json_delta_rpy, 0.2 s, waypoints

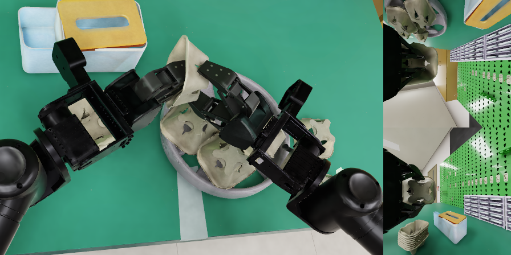R 518 -77 262, 68 74 1, 0 1 -100, 65. L 525 -59 262, 52 -85 -1, 0 -1 100, 25. Camera 149 203 887, 39 -35 -85, -13 -93 33

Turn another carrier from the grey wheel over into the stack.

{"right": {"position": {"x": 0.1, "y": -0.2, "z": 0.2}, "grip": 0.81}, "left": {"position": {"x": 0.1, "y": 1.2, "z": -0.9}, "rotation": {"roll": 0.5, "pitch": -0.5, "yaw": -0.1}, "grip": 0.42}}
